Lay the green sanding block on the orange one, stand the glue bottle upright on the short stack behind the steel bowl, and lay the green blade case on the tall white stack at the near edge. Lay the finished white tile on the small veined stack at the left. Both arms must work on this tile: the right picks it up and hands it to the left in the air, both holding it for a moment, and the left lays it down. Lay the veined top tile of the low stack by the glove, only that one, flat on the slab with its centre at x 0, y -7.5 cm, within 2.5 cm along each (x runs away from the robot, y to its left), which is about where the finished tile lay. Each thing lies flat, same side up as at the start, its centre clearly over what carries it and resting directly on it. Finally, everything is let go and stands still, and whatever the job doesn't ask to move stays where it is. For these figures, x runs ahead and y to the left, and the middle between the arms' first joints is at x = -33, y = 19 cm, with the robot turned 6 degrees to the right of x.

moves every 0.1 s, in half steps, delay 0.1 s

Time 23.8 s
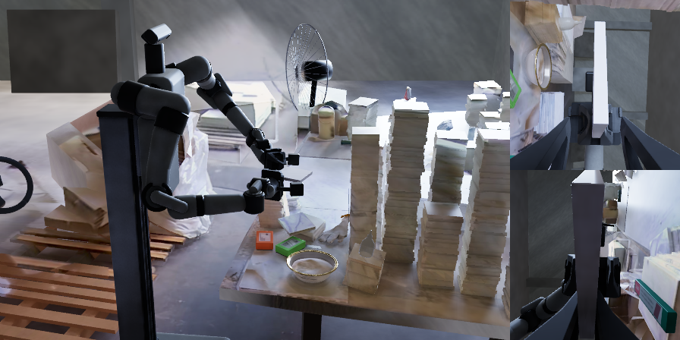C520 R522666698535501594499600500010e430656628 L527667711540501409503400500041e455610799

L514496499504498496477
L510496503504498498489
L508496503
L508496503
L510498503
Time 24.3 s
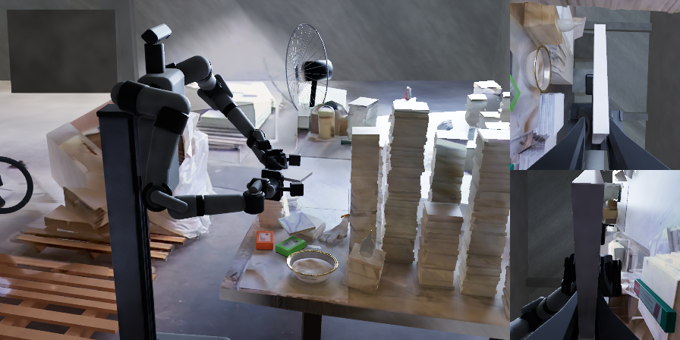C520 R522667698535501594499600500010e430656628 L528667710541501409503400500017e456611798

L506498503502500498483
L504496502502500498483
L502500502502500500491
L502500502500500500491
L502500500500500500491
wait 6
R500500500500500500506
hold
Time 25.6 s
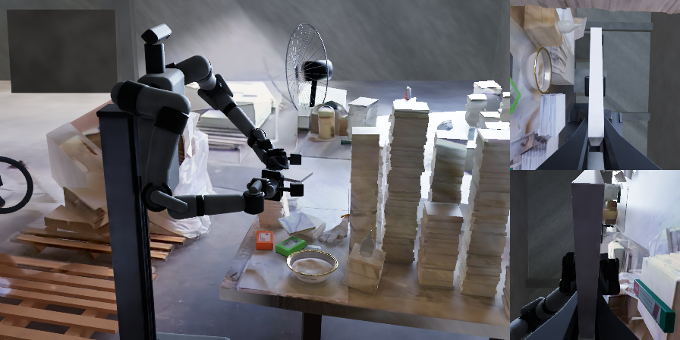C520 R523667698535501594499600499010e430656628 L529667710541501409502400499010e456610798

hold
hold
hold
R500500500500500500519
R500500500500500500519
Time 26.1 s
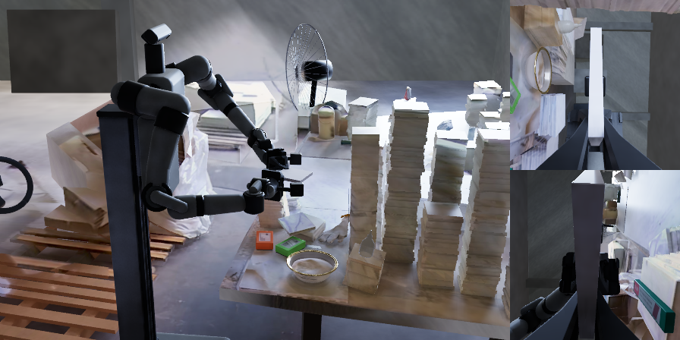C520 R523667698535501594499600499013e430656628 L529667710541502409502400499010e456610798

R500502500500500500512
R500504498 L497492494
R500504498 L498494496
R500504500 L498494496
R494504481498500500508 L498494496
R486504461498500500508 L500496496
R482510444496502502505 L499498506
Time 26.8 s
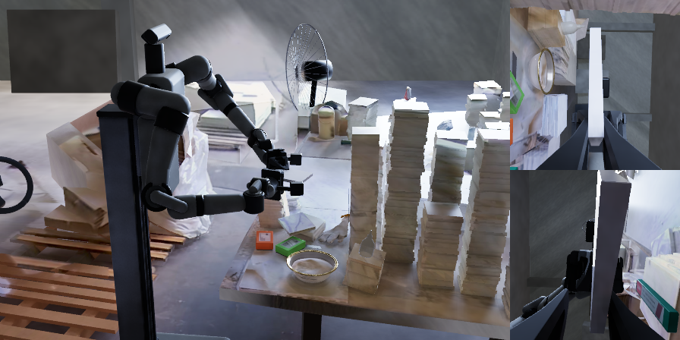C520 R522665696535500594500600500033e430656627 L529667710541503409502400498010e456610798

R478520440496502504500 L497500514
R490538445490502505500e488480465 L493502549502496500491
R503552449485502508500e503478470 L490508581504494502491
R515564448479504510505 L484516614506492503491
R519566450479506510505 L479518627507492505491
